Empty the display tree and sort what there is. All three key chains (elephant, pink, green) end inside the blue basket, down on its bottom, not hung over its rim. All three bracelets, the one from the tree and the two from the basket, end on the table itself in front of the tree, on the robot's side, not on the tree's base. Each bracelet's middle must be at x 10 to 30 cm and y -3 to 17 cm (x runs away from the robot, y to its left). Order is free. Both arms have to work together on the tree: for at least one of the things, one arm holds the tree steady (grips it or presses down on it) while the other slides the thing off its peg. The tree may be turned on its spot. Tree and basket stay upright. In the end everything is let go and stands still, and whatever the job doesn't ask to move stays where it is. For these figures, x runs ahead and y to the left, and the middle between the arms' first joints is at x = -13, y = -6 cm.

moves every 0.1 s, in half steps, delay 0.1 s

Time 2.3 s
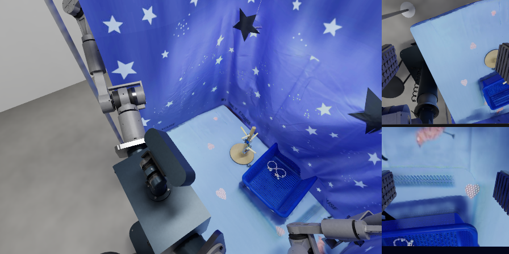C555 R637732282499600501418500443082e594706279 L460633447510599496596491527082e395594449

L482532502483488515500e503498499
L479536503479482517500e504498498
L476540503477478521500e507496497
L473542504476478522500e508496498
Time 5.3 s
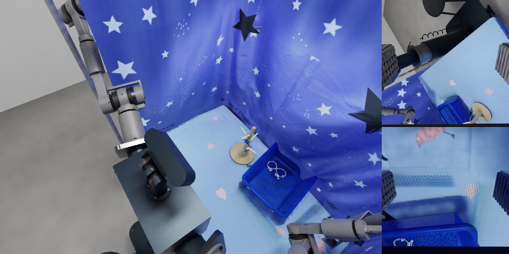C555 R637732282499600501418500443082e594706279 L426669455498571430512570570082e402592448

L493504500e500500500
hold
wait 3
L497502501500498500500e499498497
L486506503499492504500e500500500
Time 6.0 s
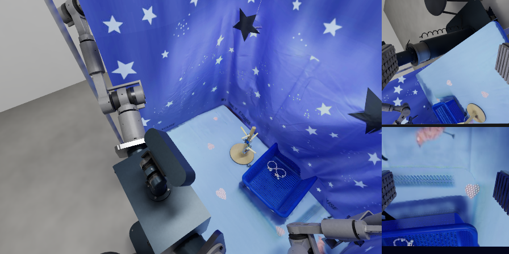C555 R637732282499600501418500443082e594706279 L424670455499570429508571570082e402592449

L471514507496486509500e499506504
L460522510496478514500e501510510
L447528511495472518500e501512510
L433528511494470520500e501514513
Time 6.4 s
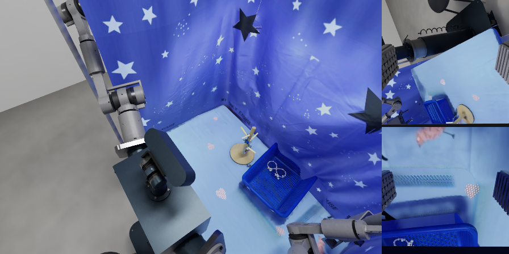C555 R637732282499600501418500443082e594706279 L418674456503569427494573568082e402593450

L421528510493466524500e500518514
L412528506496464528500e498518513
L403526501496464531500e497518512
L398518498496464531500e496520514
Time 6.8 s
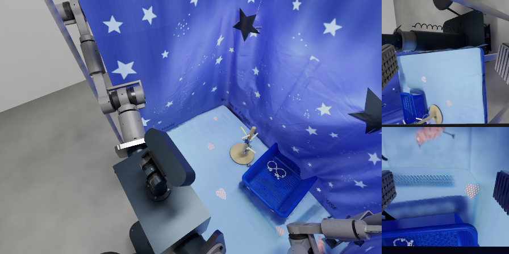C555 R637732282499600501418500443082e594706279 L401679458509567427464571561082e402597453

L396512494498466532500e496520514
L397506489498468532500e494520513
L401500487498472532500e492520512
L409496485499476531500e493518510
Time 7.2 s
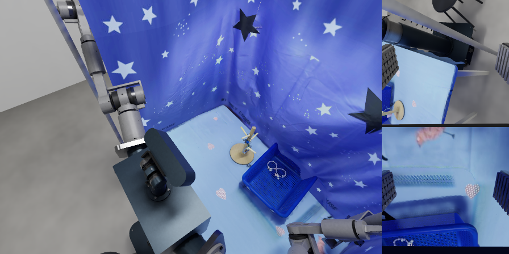C555 R637732282499600501418500443082e594706279 L380682457511569428435560547082e401601455

L422492484500480526500e493514507
L436490484497484522500e494512506
L453490488499488516500e495510504
L473494494501494510500e498504503
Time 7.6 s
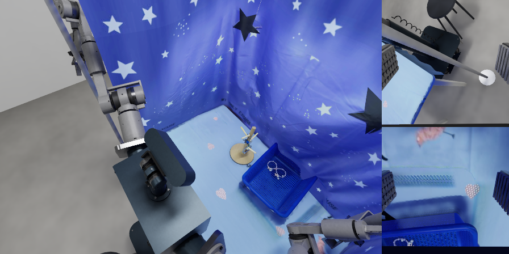C555 R637732282499600501418500443082e594706279 L364680454508570429420547537082e400603457

L489498498e499502502
hold
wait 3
L494494501502498501500e500500500
L479476506504494508500e499496497
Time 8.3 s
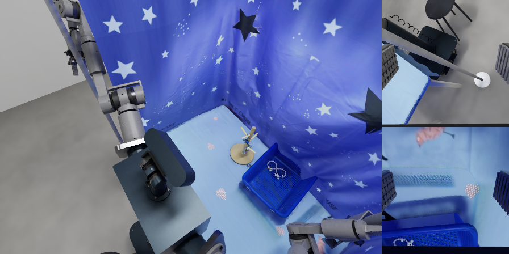C555 R637732282499600501418500443082e594706279 L362679453508571430418545536082e399603457

L457452510509490518500e498486492
L441428514516488527500e500478486
L432404512520488532500e500472481
L426382506519486537500e498468477
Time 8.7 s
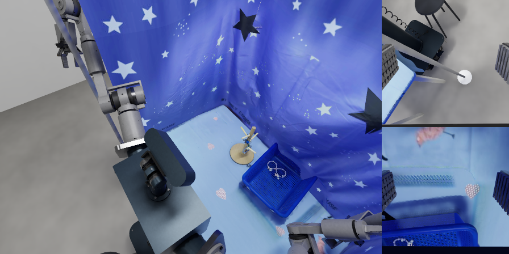C555 R637732282499600501418500443082e594706279 L353668456502577437410529533082e399601455

L426364499520486542500e495468475
L431354488519486544500e500464471
L442344479517486543500e498464470
L453346469515488543500e498464467
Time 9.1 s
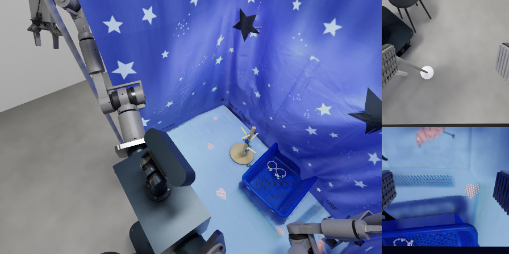C555 R637732282499600501418500443082e594706279 L339638455483584448403496525082e399593449

L467354459510490543500e504460464
L484368458507490536500e505464467
L493386460505492529500e496476473
L495408461501492524500e500480478
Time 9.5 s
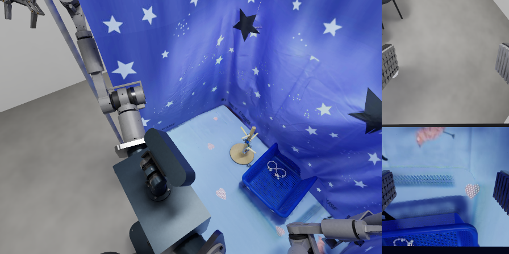C555 R637732282499600501418500443082e594706279 L333609447464580452407467516082e399586442

L503434471500494519500e503484485
L502462482499496512500e502492494
L502486494e498498499
hold
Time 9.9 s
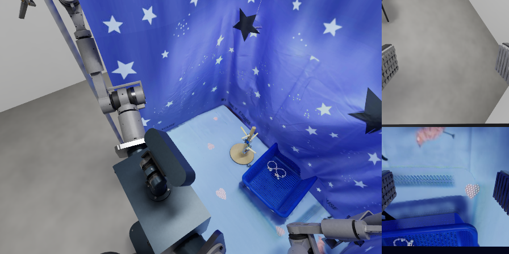C555 R637732282499600501418500443082e594706279 L333597442456575450411457513082e399583439

hold
hold
hold
L501502506502504497500e501498498
L508508520510512492500e506490492
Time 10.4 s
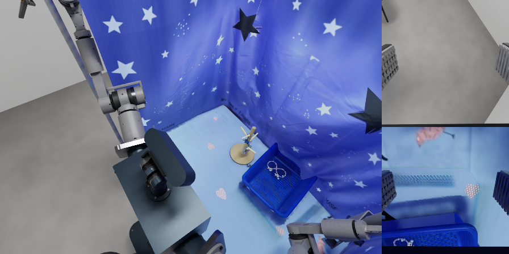C555 R637732282499600501418500443082e594706279 L333597442456575451411457514082e400582438

L521510540516522487500e510482481
L537512560522532481500e515476474
L551508575530540477500e520470466
L570500582532548473500e524464456
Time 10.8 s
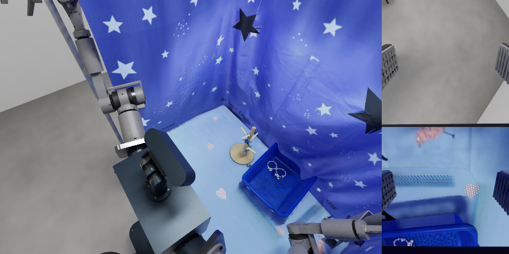C555 R637732282499600501418500443082e594706279 L339600452458586470410465525082e402579434

L589486583533552476500e526464450
L603476580533552476500e526464446
L614468571532552478500e523466443
L612460555529548481500e522470445
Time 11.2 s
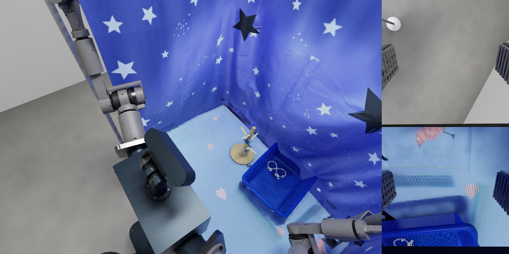C555 R637732282499600501418500443082e594706279 L358597470471595505418472551082e407572426

L605460541524542485500e515478452
L582468525518532488500e509486465
L551480514510518492500e505492482
L517492504504506498500e503496492
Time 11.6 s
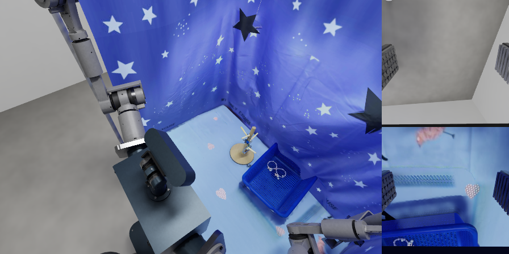C555 R637732282499600501418500443082e594706279 L377590478485595526432471567082e411568418

hold
hold
hold
hold
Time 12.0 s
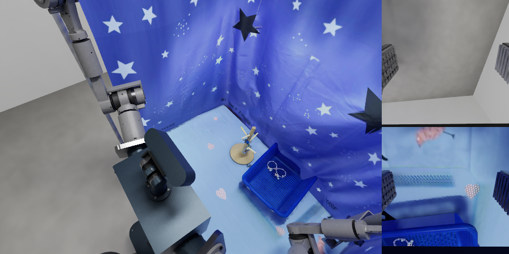C555 R637732282499600501418500443082e594706279 L379589478486595527432471567082e411567417

L502502501e504498498
L510506499498502496500e505498496
L521514497497506491500e503498495
L525522495495508489500e502496487
L541526496494512487500e501496484
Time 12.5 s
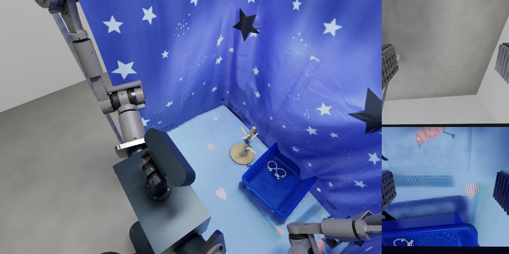C555 R637732282499600501418500443082e594706279 L381591477490596526433475569082e412567416

L550530493491516484500e501496484
L559534486488520482500e501496484
L564538480486522486500e502494479
L571540473484526487500e502492472
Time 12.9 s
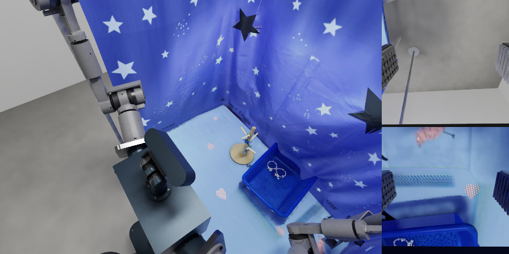C555 R637732282499600501418500443082e594706279 L392598475504598519439487578082e412566413

L578540465483530489500e500494471
L576540457481532492500e499494473
L574536453481536497500e496496473
L569534447483538501500e496496473
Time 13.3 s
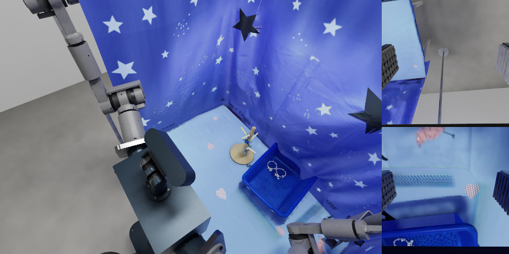C555 R637732282499600501418500443082e594706279 L407607467512599503457503590082e412565407

L562532443485538504500e494496470
L552526443486538507500e492498473
L544522445488538511500e494498477
L533520450491534513500e492498476
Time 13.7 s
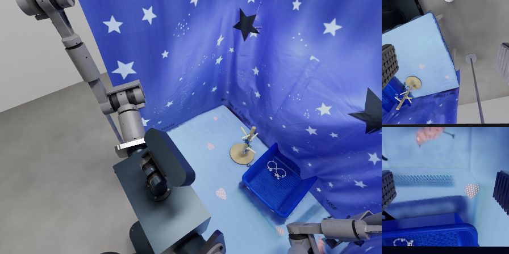C555 R637732282499600501418500443082e594706279 L418614455506599488483513598082e411564401

L525516454494532513500e492498476
L518514462497530512500e492500480
L512510472498524511500e494500484
L509506479500516507500e496500488
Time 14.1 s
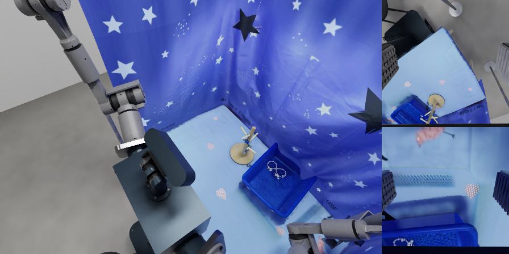C555 R637732282499600501418500443082e594706279 L423617446493598484503516599082e409564397

L505502489501510506500e497500493
L502500497e498500499
hold
hold
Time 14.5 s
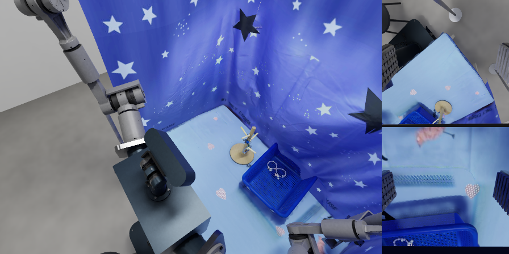C555 R637732282499600501418500443082e594706279 L424617445489598485509516598082e409564395

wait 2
L494494484501498498500e491502484
L478480442506496502500e471506442
L456468392514494504500e447520391
L434470353521490504500e429542350
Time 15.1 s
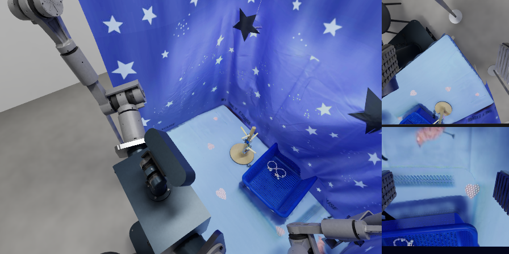C555 R637732282499600501418500443082e594706279 L420615436488599488507513599082e404566386

L416488334526482505500e420568332
L410514335527478503500e422594336
L416536351523476501500e432606357
L434544382519476500500e450598390
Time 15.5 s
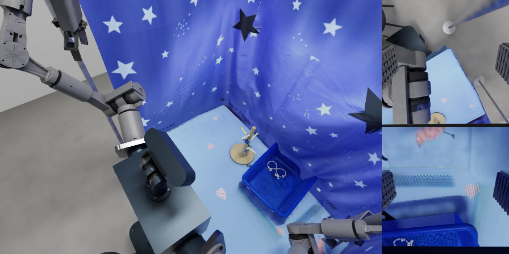C555 R637732282499600501418500443082e594706279 L403615402485599502492497600082e390579355

L461532431512484501500e474564435
L486514474506494499500e492526476
L498502496
hold
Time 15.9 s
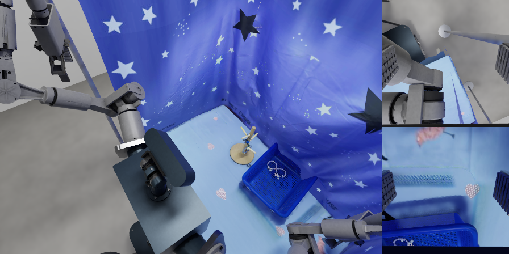C555 R637732282499600501418500443082e594706279 L396620389485599508483490598082e385591341

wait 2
L522486493507498504500e522492486
L579454478528492516500e576480450
L650432462549490530500e637474416
L695444452556496539500e672484407
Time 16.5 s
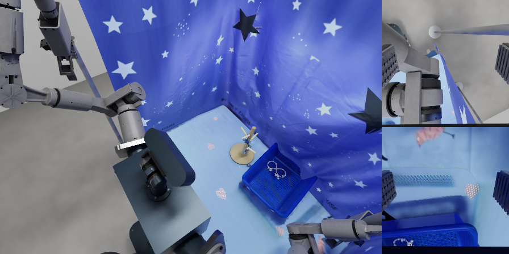C555 R637732282499600501418500443082e594706279 L408614386477595521480475595082e394589336

L692476452547502538500e662502422
L635502467528504526500e610510453
L555506486511502512500e545506482
L509500497
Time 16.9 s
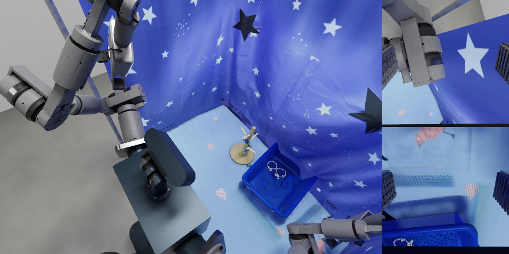C555 R637732282499600501418500443082e594706279 L440609378459579545489446584082e421589322

hold
hold
hold
L508500506500502500500e503498502
L536500519502506501500e519488508
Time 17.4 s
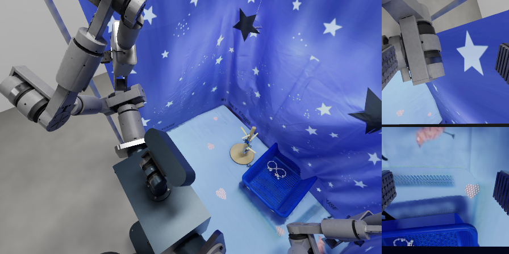C555 R637732282499600501418500443082e594706279 L441609378458578546490445583082e423588322

L575500535502510504500e542476516
L611506550502514504500e566464527
L643520559501518503500e585460535
L672540563496520502500e604460545
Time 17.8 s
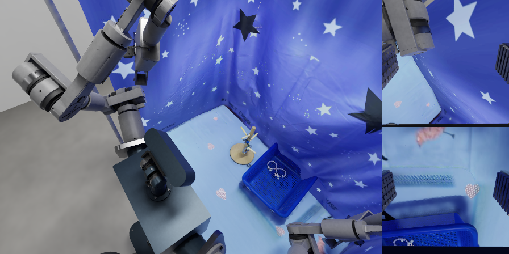C555 R637732282499600501418500443082e594706279 L460610387462577551498444582082e433583326

L694568561491520499500e621464556
L708598551486518496500e631472567
L713626540479514491500e638484574
L710650526473510487500e642498582
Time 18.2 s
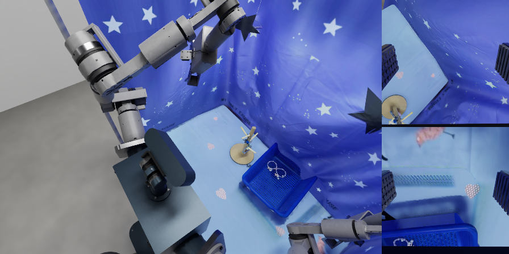C555 R637732282499600501418500443082e594706279 L502626399473582551507449586082e457577338

L699666512469502485500e637512586
L684676497466494482500e633528588
L662674487464488481500e622540588
L641666483464482481500e605546584
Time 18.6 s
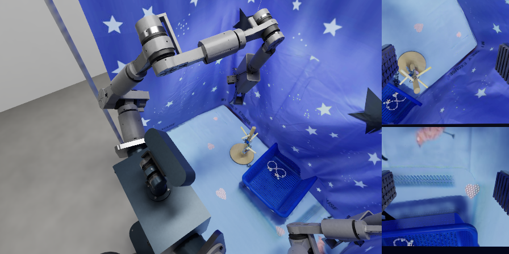C555 R637732282499600501418500443082e594706279 L545661400486594531501469595082e485580356

L620650481466480482500e592552578
L598630483471478486500e575552569
L574604486476478489500e559548556
L552576491483482493500e542538542
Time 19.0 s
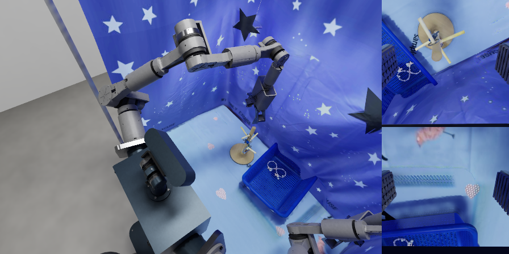C555 R637732282499600501418500443082e594706279 L569690396497600507484492598082e503590371

L528544497491490496500e524522525
L511518498e508508510
L501504498
hold
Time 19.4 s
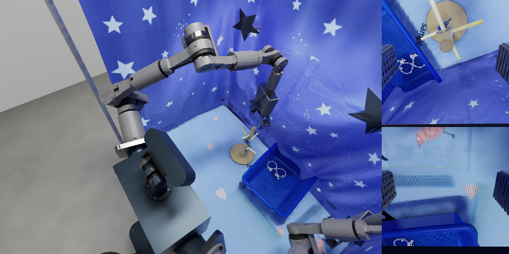C555 R637732282499600501418500443082e594706279 L575698395499600501478499597082e508595376

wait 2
L502514501500500500460
L503530502500500500460
L502544501500500500469
L503552499500500500488
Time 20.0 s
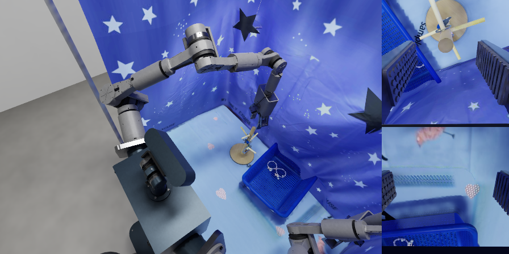C555 R637732282499600501418500443082e594706279 L576702396500600501477499597044e509596376

L503552499500500500506
L502552501499500502505
L500544500
L500534500
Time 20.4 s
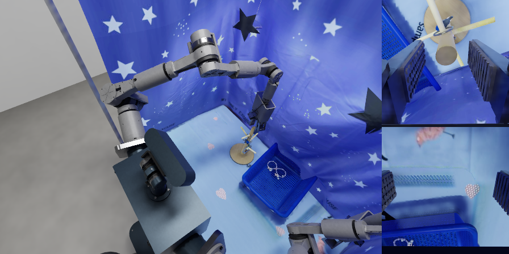C555 R637732282499600501418500443082e594706279 L576713396500600501477499597040e512600376

L500518500
L500506500e501498510
hold
hold
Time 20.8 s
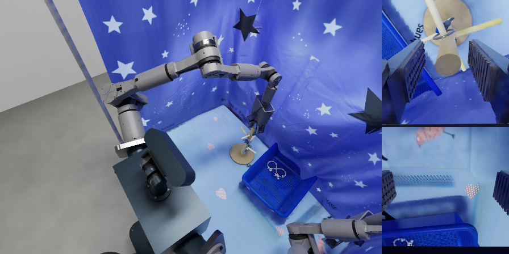C555 R637732282499600501418500443082e594706279 L576716396499600501478499597040e513602377

hold
hold
R490504512502504501495 L500500500500500500495
R480506527503508499495 L500500500500500500495
R464510551507514500495 L500500500500500500495
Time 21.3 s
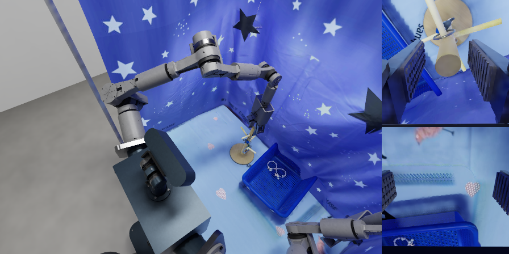C555 R635733283498600502416500445079e591706281 L576716396499600500478499597037e513602378

R453514567509520501491 L500500500500500500491
R452520591511524502491 L500500500500500500491
R453522608512526503491e424500543 L500500500500500500491
R463524617514526504491e440500530 L500496500500490500491
